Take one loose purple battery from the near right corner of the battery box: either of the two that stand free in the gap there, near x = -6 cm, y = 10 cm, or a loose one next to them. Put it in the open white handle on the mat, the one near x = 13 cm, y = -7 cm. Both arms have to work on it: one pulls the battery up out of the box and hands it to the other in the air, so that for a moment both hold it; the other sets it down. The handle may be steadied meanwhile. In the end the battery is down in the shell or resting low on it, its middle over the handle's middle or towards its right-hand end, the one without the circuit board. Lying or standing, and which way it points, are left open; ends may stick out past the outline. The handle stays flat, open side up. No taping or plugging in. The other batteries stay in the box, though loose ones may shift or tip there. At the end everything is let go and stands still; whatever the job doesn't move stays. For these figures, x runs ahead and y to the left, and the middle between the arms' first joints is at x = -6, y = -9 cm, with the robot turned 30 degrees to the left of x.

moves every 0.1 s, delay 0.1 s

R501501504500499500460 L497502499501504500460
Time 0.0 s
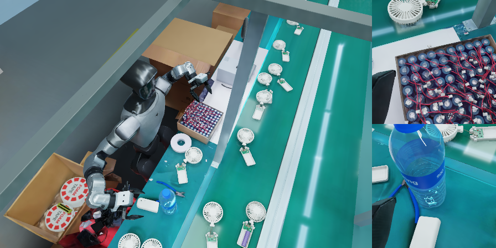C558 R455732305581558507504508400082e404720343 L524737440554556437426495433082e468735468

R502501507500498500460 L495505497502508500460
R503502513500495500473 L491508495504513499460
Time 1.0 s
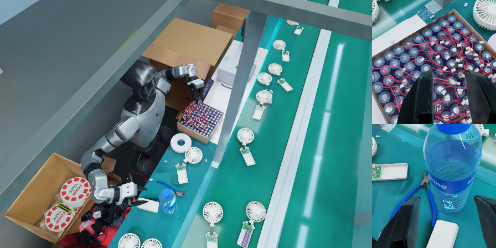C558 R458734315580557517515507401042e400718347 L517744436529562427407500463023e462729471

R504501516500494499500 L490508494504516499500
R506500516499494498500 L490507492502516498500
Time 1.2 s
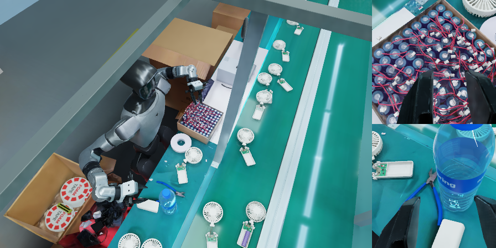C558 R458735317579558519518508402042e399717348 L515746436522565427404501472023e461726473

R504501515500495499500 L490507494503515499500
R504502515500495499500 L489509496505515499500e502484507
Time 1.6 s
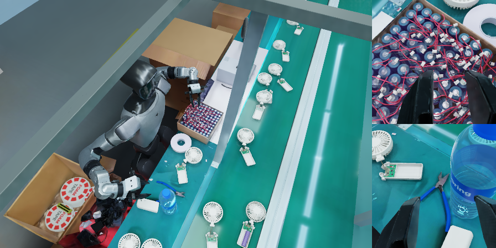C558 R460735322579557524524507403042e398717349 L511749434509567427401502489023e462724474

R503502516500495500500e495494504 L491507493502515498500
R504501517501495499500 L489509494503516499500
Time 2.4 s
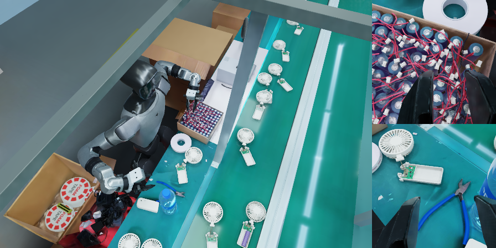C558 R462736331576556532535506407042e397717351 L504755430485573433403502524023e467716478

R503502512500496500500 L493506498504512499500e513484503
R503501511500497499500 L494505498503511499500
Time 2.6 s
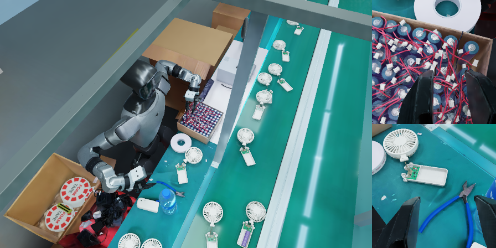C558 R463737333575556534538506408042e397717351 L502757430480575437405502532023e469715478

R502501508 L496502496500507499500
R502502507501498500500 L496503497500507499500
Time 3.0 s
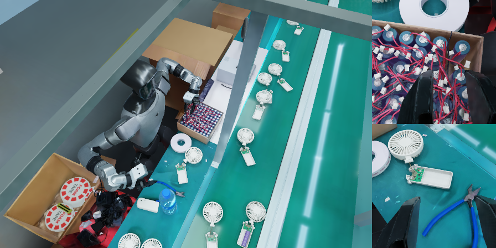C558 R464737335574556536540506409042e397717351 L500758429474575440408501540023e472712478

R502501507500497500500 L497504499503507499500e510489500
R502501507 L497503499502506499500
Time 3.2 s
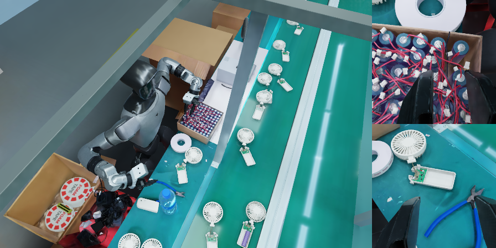C558 R464737336574556538541506409042e397717351 L500759428472577442410501544023e473711478

R502501506 L497502498500505499500
R502501506500498500500 L497502498501505499500
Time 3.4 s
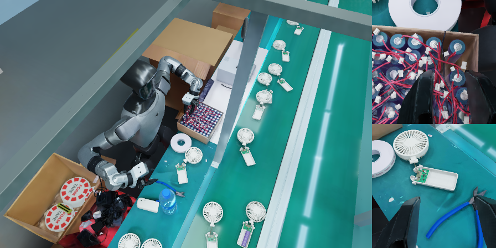C558 R465737337573556538543506410042e397717351 L499760428470577444412500547023e474710478

R501501505 L499502498501505498500
R501501505 L499502498501505498500
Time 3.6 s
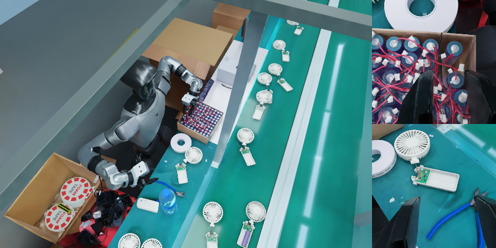C558 R465737338573556539543506410042e397717351 L498760428469577445413499549023e475710478

R501501505500498500500 L498502498501506499500
R501501505 L497502498501506499500e508493499
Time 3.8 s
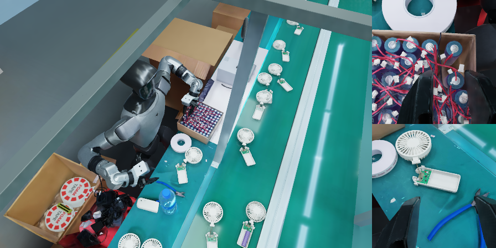C558 R465737339573556539544506410042e397717351 L498761428468577446414499551023e476710478

R501501505501498500500 L497502499501506499500e508493499
R502501506 L498502499501505498500
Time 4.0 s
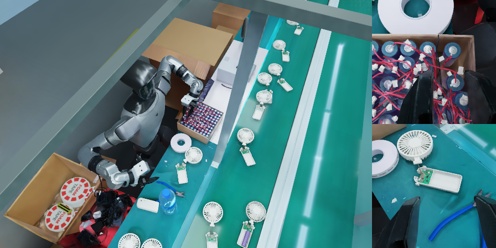C558 R465738339572556540545506411042e397717351 L497761427466578448416499554023e477709478

R502501506500498499500 L498502498501505499500
R502501506 L498502498502505499500
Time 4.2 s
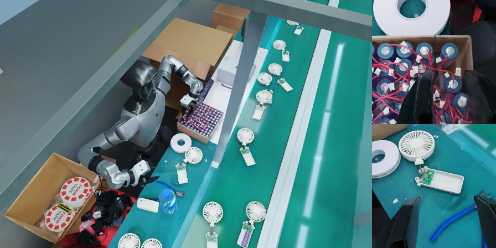C558 R465738340572556541546506411042e397718351 L496762427465578449417499556023e478708478

R502501504e499496499 L499501498501505499500
R501501503e499495499 L499500499500503499500
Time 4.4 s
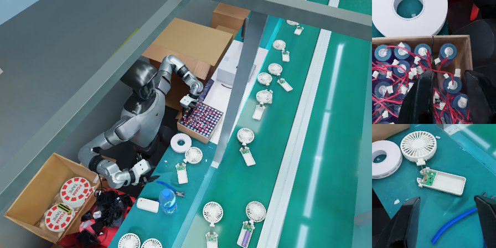C558 R466738341572556541546506412042e397717351 L496762427463579450418498558023e479708477

R500500502
hold
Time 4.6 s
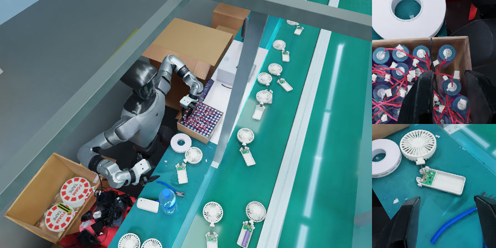C558 R466738341572556541547505412042e397717351 L496762427463579451419498559023e479708477

hold
hold
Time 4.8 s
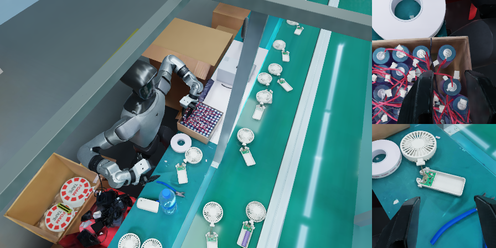C558 R466738341572556541547505412042e397717351 L496762427463579451419498559023e479708477

hold
hold
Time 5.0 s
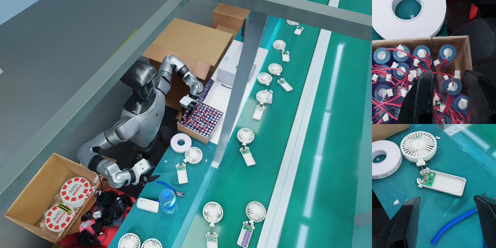C558 R466738341572556541547505412042e397717351 L496762427463579451419499559023e479708477

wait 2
L498504499500502500500
L496508498500504500500
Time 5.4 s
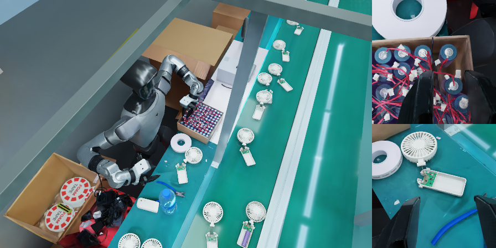C558 R466738341572556542547505412042e397716351 L496762427463579451420499560023e480708477

L496508499500503500500
L496509500501503501500
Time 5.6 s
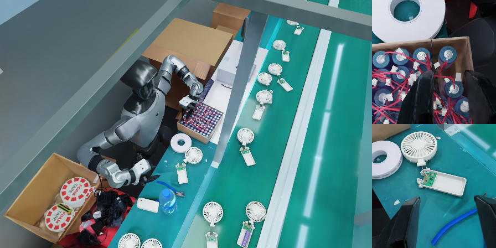C558 R466738341572556542547505412042e397716351 L495763426462579452421500562023e480708477

L496509499501503500500
L496510499501504500500
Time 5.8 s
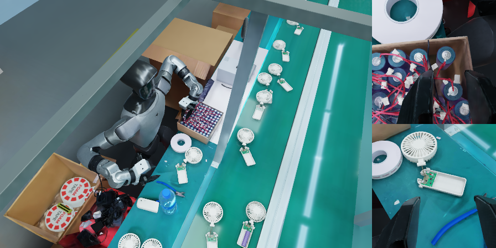C558 R466738341572556542547506412042e397716351 L495765426461579453422500563023e481709477

L496508500
L496506499
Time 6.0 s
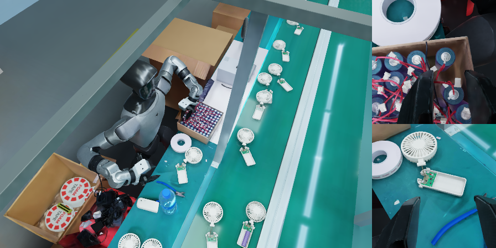C558 R466738341572556542547506412042e397716351 L494766426460579454424500565023e481709476

L496506498
L498504498
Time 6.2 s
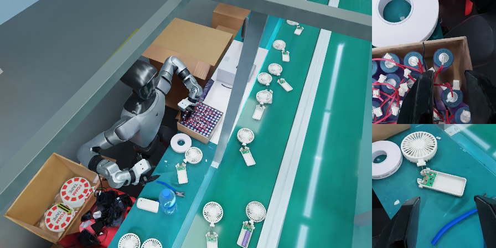C558 R466738341572556542547506412042e397716351 L493767426460580455424499565023e482710476

L498504498
L497504498
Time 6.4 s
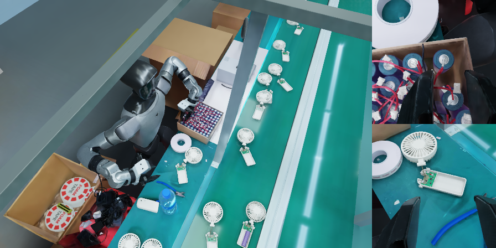C558 R466738341572556542547506412042e397716351 L493768425460580455425499566023e482710476

L497504497
L497504496
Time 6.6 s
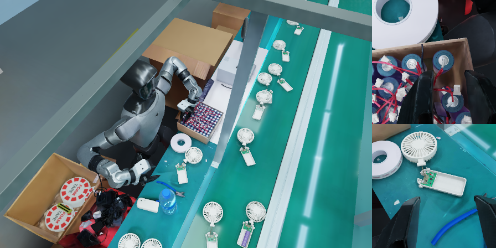C558 R466738341572556542547506412042e397716351 L493768425460580455425499566023e482710476

L498503497
L497503497
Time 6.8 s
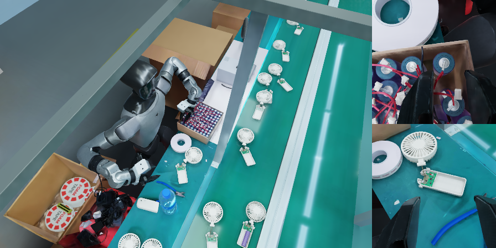C558 R466738341572556542547506412042e397716351 L493769425460580455425499566023e482710476

L497503497
L497504497
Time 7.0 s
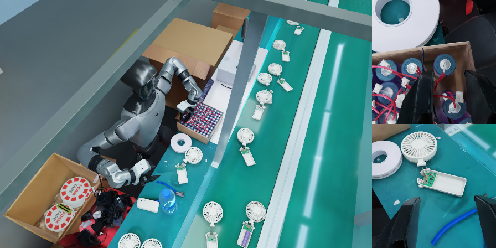C558 R466738341572556542547506412042e397716351 L492769424460580455424500565023e482711476

L497504497
L497504497
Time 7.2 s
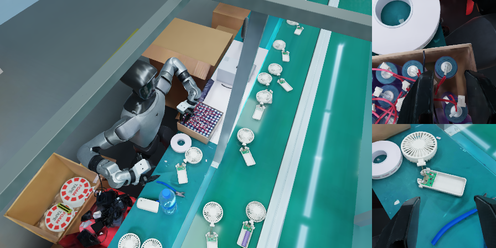C558 R466738341572556542547506412042e397716351 L492770424460580455424500565023e482711476

L497504497
L497503497
